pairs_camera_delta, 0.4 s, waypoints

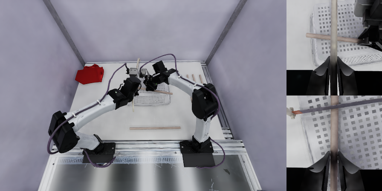R 28 -50 885, -68 24 70, 21 -84 50, 14. L -60 -48 787, 10 -46 88, 99 7 -8, 10. Camera 860, -2 -51 -86

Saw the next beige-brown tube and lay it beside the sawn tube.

R: position x=+0 y=+0 z=+0 rotation rx=+0.1 ry=+0.0 rz=-0.1 grip=-14 | L: position x=-17 y=+42 z=-16 rotation rx=-2.1 ry=+0.3 rz=+3.7 grip=-10
